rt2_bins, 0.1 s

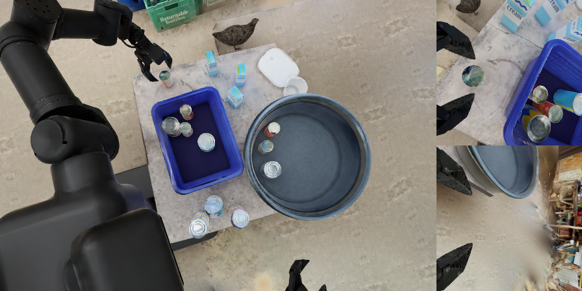R 482 -348 205, 78 19 -59, 25 -97 1, 95. L 151 568 99, 17 -30 -94, -86 -50 0, 73. Camera 239 81 1113, 4 11 -99, 95 -30 1

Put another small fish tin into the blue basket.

0 128 128 128 128 128 128 0 128 128 125 128 128 128 58
